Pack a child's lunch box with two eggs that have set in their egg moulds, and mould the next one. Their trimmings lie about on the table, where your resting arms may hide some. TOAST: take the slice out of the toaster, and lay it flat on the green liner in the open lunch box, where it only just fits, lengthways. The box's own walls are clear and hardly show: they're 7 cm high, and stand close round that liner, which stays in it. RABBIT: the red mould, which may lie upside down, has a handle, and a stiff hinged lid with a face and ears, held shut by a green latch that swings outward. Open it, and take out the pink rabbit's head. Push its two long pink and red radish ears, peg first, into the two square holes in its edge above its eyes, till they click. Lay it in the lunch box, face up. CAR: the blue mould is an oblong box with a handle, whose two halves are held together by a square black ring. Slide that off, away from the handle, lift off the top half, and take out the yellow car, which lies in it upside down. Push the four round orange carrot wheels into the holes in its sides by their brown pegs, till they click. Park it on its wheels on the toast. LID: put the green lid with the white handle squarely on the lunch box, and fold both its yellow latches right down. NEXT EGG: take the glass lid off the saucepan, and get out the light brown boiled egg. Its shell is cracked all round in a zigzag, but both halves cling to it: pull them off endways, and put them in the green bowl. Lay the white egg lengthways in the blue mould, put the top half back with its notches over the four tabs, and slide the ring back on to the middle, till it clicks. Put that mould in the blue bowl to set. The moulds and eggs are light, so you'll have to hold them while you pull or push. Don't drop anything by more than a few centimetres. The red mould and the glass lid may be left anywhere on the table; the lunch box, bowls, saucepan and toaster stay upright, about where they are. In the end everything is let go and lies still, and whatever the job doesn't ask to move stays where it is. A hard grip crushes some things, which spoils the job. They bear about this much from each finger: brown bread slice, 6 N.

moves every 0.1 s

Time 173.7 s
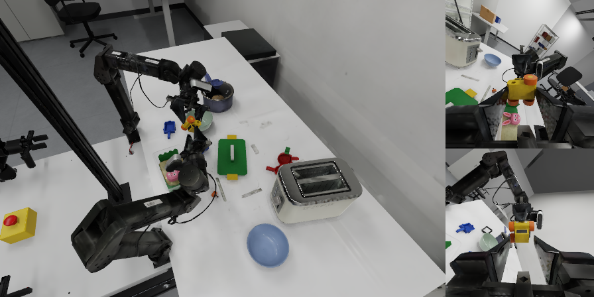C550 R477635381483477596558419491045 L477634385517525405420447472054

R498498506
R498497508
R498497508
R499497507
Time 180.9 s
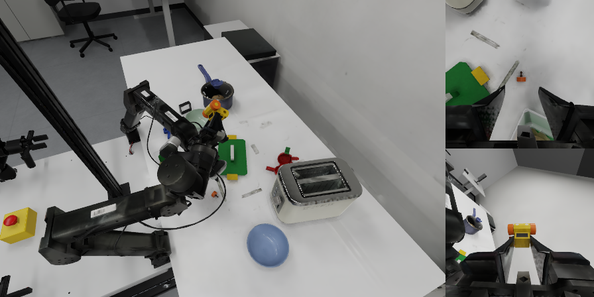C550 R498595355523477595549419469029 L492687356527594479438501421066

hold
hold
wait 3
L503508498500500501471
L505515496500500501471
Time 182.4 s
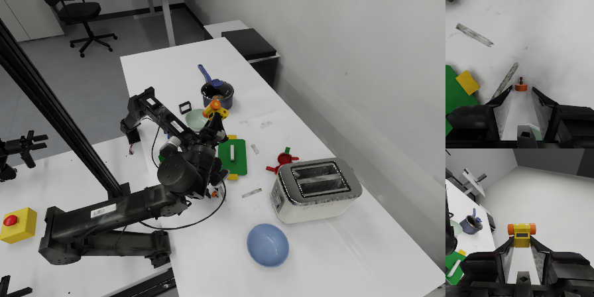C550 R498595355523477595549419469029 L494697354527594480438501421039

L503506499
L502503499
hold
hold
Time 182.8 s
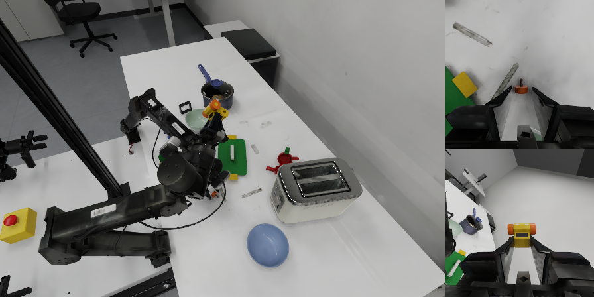C550 R498595355523477595549419469029 L495699353527594480438501421039

hold
R499493500498500492490 L501499500499499500461
R499486501497501484490 L501500500499499500461
R498487501495502479490 L500500500500500500476
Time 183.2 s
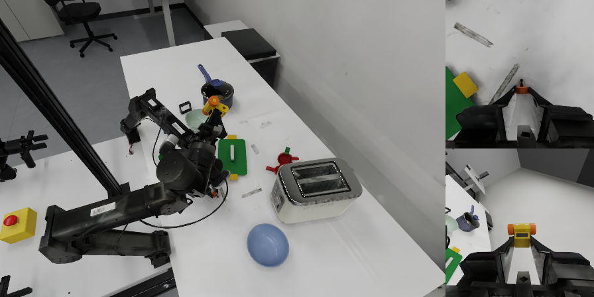C550 R498591355521477595538413470029 L495698353527594480439501421024

R498492501495502479490 L500500501500500500477
R498499500495502480490 L499485501500500500477
R498504500496501481490 L499470501
R498505500497501485490 L499470500
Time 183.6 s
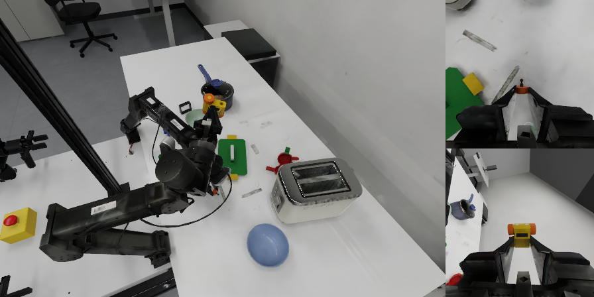C550 R497590355517477596515405474029 L496692353528594479439501421024

R498510500497501484490 L495476504496496503490
R498515499496502482490 L492480507491491506490
R497520498496502479490 L490472510486487507490
R496522498496502477490 L489467511484486507490
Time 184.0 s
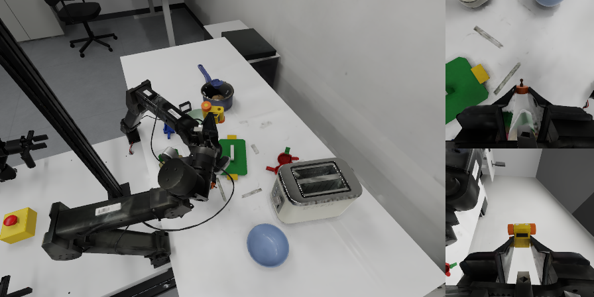C550 R496596354515478596493403479029 L493684356524593472449488415024

R496524499497501478490 L487464511484487507490
R496525500497501479490 L486463511485487507490
R497518500498501485490 L490473508489491505490
R497518500498502485490 L489473509490491505490
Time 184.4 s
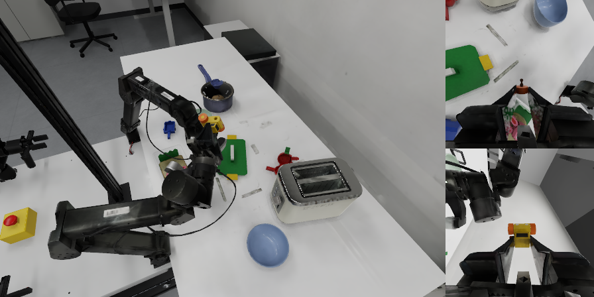C550 R495604354511478597471406482029 L489673360522589461463470412024

R497522500498502484490 L486471512489491505490
R498522501498501486490 L488470511489491504490
R497523502498501485490 L488467511489491504490
R497525502499501484490 L487468512489490506490
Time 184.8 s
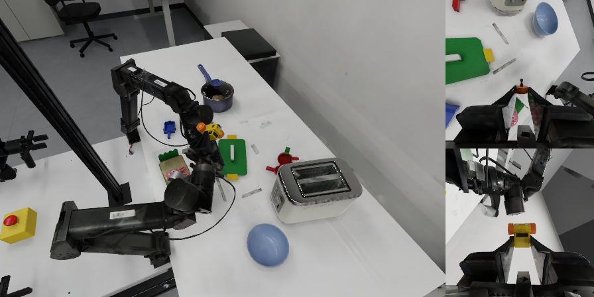C550 R494613355509478597454413485029 L485662365523585452476457413024

R497524503499501486490 L487470512490491505490
R497523504499501484490 L487468512489490505490
R497526505498502482490 L485468513487490506490
R498523504499501485490 L488473511489492505490
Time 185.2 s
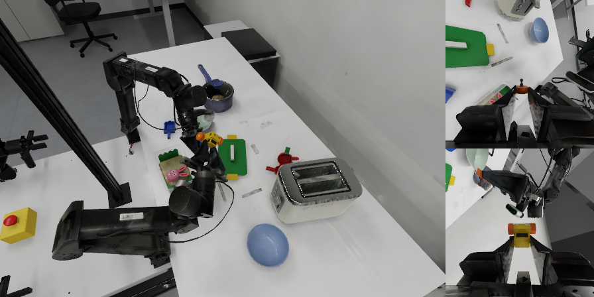C550 R493622356506479598438423487029 L481651370525579444490444418024

R497524506499501484490 L488472510489490506490
R496528509499502480490 L487471510487488507490
R496531512499502478490 L487470512484487508490
R498529513500503477490 L489472510483486507490
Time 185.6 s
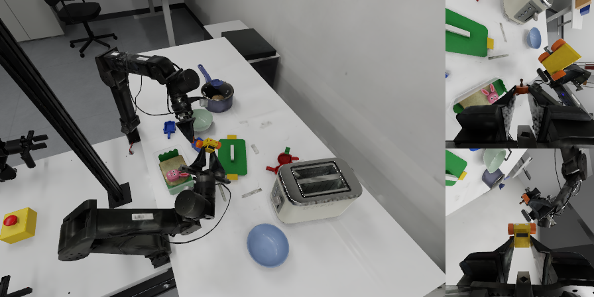C550 R492633360501480598422439489029 L477642374527571435508431428024

R498525516501504476490 L501484504489491504490
R498522518501504476490 L510491501494496501490
R499517519501504477490 L510496500
R499513518501504480490 L504497500
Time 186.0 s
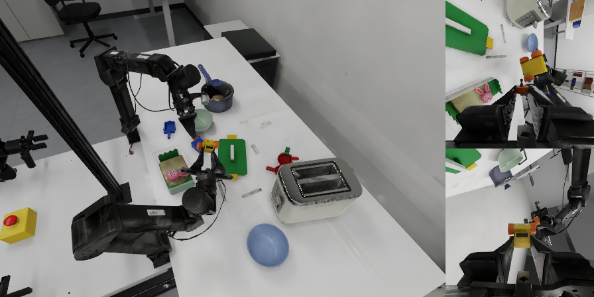C550 R491641367498480598408461490029 L479640375529568433515427433024

R499509516501503483490 L500495499
R499506513501503487490 L499495499
R500503511501502489490 L499495499
R500500510501502491490 L500495499
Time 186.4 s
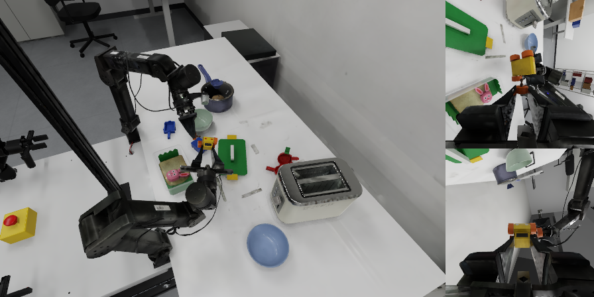C550 R490643372497480598403475492029 L479640375529568432515427433024

R501500509501502492490 L499496499
R500500508501502493490 L499497500
R500501507501501494490
R500500507501501494490
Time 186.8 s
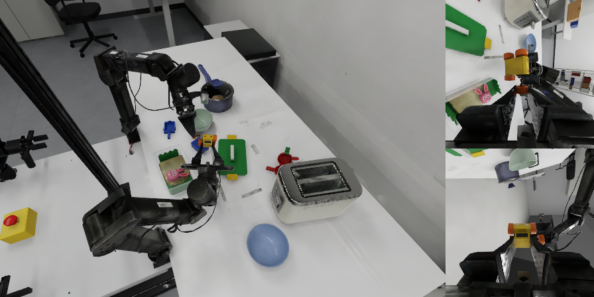C550 R490644374496480598402482492029 L479638375530567432514426434024

R500499505501501495490
R501498503501501497490
hold
hold
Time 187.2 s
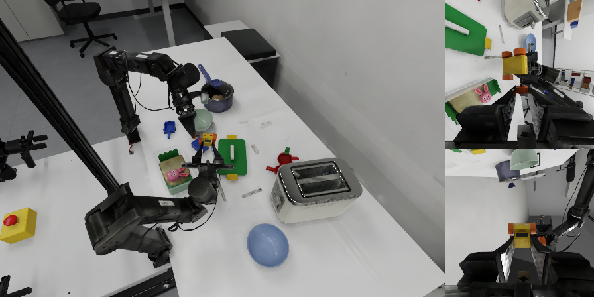C550 R490644376496480598401485493029 L479639375530567432514426434024

hold
hold
hold
hold
hold
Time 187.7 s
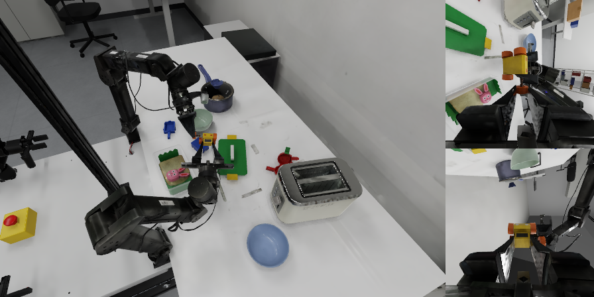C550 R490644376496480598401485493029 L479639375530567432514426434024

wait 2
L503500500501499500490
L506501501501498500490
L508502502
L509503502
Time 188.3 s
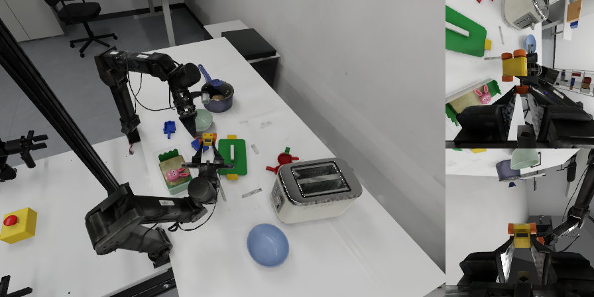C550 R490644376496479598401486493029 L480638375530567432514426434024

L511503502
L510503502
L508503502
R498501500 L508502502
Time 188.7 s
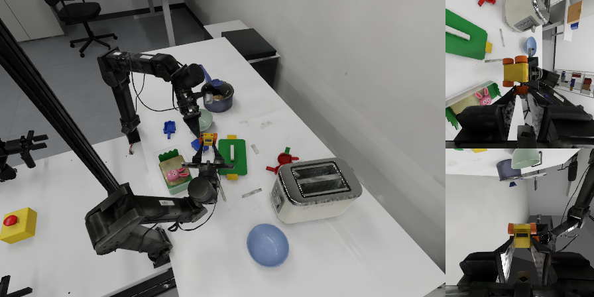C550 R490643376497479598401486494029 L483639375531567432515427434024

R498501500 L509501501
R498501500 L509501501
L506501501
L502501501
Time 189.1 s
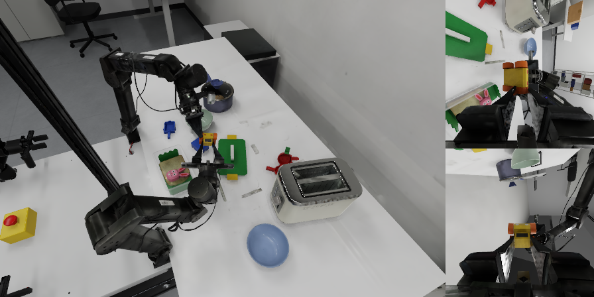C550 R490643376496479598401486493029 L485639376530567433515427434024

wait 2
L502500501
L502501501
L502500501
L502500501
hold
L501500501500499500514
L501500501500499500507
L501500500500499500505
